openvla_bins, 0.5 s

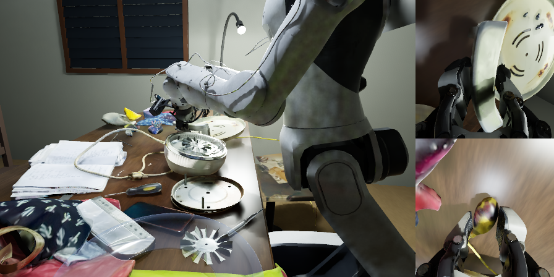R -50 -90 1412, -17 93 33, 98 12 18, 34. L -81 -41 1012, 1 55 83, 41 -76 50, 29. Camera 334, 0 -96 -28

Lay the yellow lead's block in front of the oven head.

129 124 129 130 121 126 0 128 128 128 128 128 128 0
